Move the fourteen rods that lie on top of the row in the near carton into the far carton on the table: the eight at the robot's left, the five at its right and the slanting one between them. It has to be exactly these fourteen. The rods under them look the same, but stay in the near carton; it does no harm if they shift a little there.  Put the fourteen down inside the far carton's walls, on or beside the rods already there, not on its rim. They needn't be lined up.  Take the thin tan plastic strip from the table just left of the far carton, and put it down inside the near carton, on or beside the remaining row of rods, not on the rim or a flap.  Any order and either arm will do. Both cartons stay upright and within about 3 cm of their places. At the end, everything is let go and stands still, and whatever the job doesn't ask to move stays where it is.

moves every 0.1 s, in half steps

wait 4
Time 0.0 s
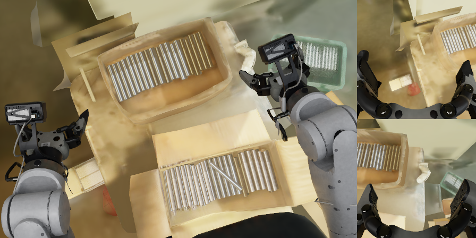C580 R546741326465558574591503541121e591736211 L435734295493556583599498511121e455732173

R495504487496498499500
R492506473493496496500
R480512442487492493500
R474518418482488490500
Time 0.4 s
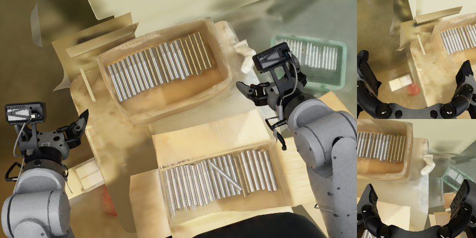C580 R544744318465565568590503544121e591736209 L435734295493556583599498511121e455732173

R466524396476484486500
R464526387473482484500
R461526382473482482500
R461526382475482482500e576482528
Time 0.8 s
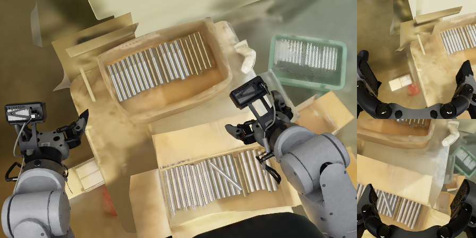C580 R537749295466580549585503553121e596733209 L435734295493556583599498511121e455732173

R457526381475482482500e689428650
R470528382477478474500
R490532391480478469500e625352752
R504536400483480467500e544358717
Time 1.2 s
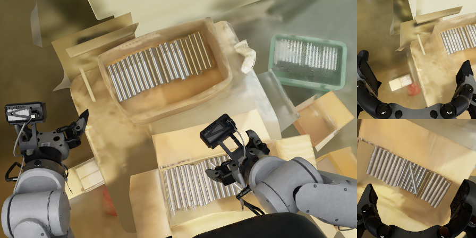C580 R527754272469590530578506562121e619718240 L435734295493556583599498511121e455732173

R509526434490486473500e500396650
R505512462496490483500e483438591
R500502490500494492500
hold
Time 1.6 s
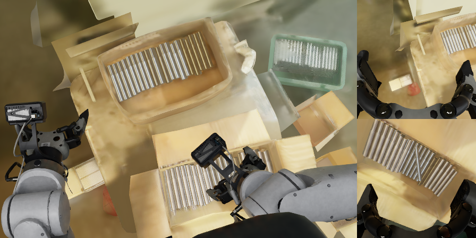C580 R527756264477594525574501567121e619706258 L435734295493556583599498511121e455732173

hold
hold
hold
R500510498500498500460
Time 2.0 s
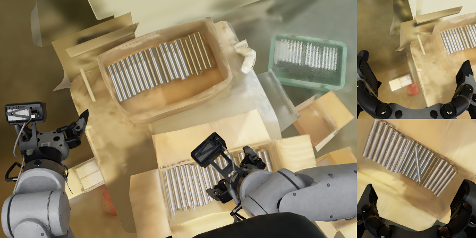C580 R527756264477594525574501567115e619706258 L435734295493556583599498511121e455732173

R502520498500498500460
R507544495500494500460
R509562496500492500460
R514584491500490500460
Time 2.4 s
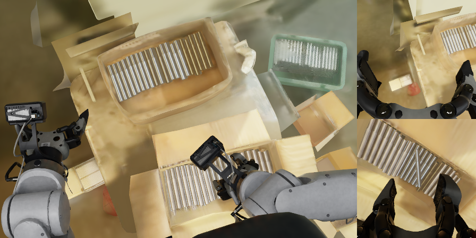C580 R527765265474593525570501571056e621708253 L435734295493556583599498511121e455732173

R515594489500488500460
R520588486498490498474
R517574489498492498487
R512550494498494498500e507516469
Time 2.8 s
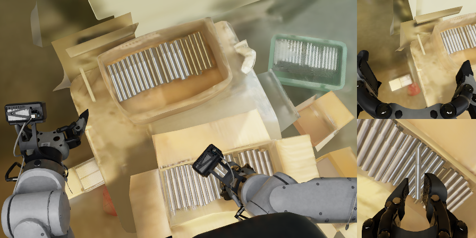C580 R529780263472593523565501576022e624711247 L435734295493556583599498511121e455732173

R509532496498496498500e506514473
R503514497
R500504498
hold
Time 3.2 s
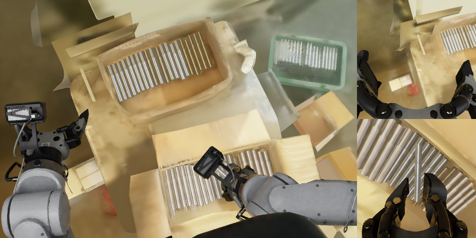C580 R530783262472593522564501577022e624712244 L435734295493556583599498511121e455732173

hold
R498508508
R497516512504500501500
R498516508
R498514502
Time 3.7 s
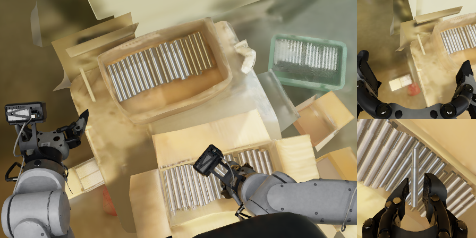C580 R529786264472593524564500577022e624713244 L435734295493556583599498511121e455732173

R498508500
R500506498
R500502498498500502479
R500502498498500500479
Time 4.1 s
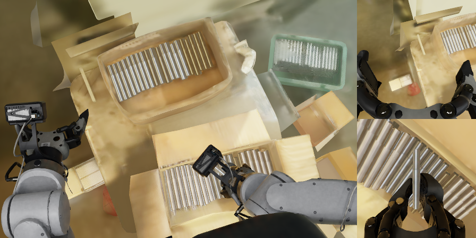C580 R529786264471593523564501577011e623713244 L435734295493556583599498511121e455732173

R502500500500500500490
R502500502502500500490e502504492
R502502500500500500490
hold
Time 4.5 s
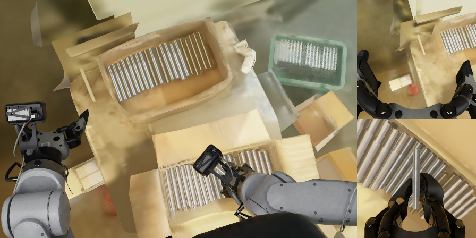C580 R529786264471593524564500577011e624714243 L435734295493556583599498511121e455732173

hold
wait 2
R500480498
R501460496
R499416496
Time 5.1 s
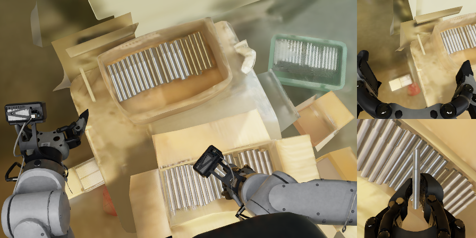C580 R530781262472594522564501577011e624713244 L435734295493556583599498511121e455732173

R501384496
R486394544504508501490
R475420593506516501490e466502541
R462454629505522503490e449512542
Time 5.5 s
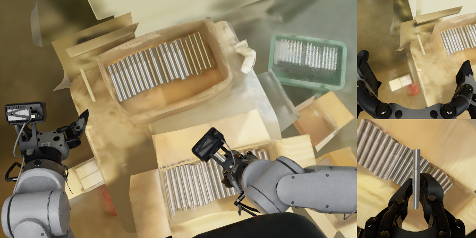C580 R527765273475594524570500572011e620711251 L435734295493556583599498511121e455732173

R458480638503526505490
R461494643503528503490
R460494641503526503490
R458492638503526503490
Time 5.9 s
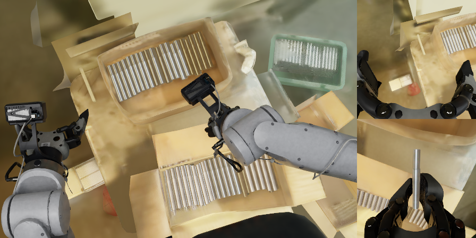C580 R520764300479593530582500557011e608713259 L435734295493556583599498511121e455732173

R458492638503526503490
R458492638503526503490
R460494639502526500490e413478550
R463522625502522500490e411482539
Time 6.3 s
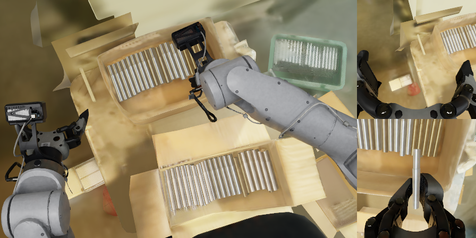C580 R513765327484593534591500542011e591712267 L435734295493556583599498511121e455732173

R466548613502518500490
R479576563498512500490
R487582528
R493568505
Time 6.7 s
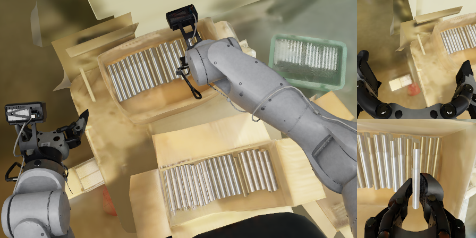C580 R510779339487593535593500536011e578712268 L435734295493556583599498511121e455732173

R498546500496500499490
R496518501
R497502503
R497496503
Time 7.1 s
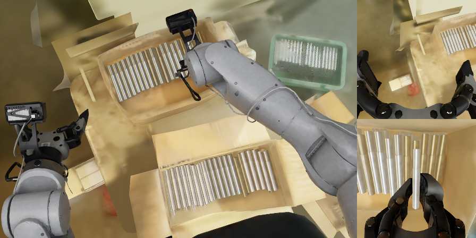C580 R509783339487593534593500536011e576713268 L435734295493556583599498511121e455732173

R499496504
R499496504
R499496504
R499496504
R500496502
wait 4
R502500500500500500514
R500500500500500500505
